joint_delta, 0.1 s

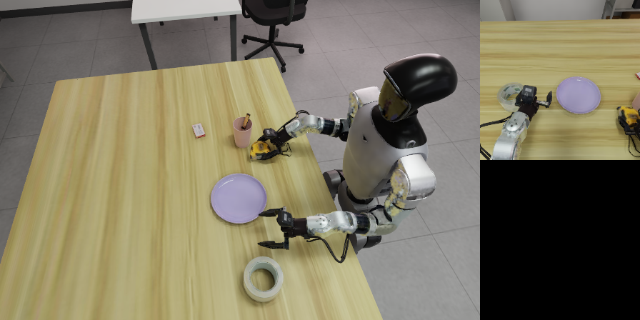R joints 7 -10 -15 -18 3 48 19, 277 -232 24, 78 1 -63, 0 100 1, 77. L joints -4 7 -4 -17 -4 32 -8, 351 115 99, 93 -22 -29, 23 97 0, 84. Camera 469 428 904, -10 -58 -81, -99 16 0

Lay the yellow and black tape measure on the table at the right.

R507500499498500495500459
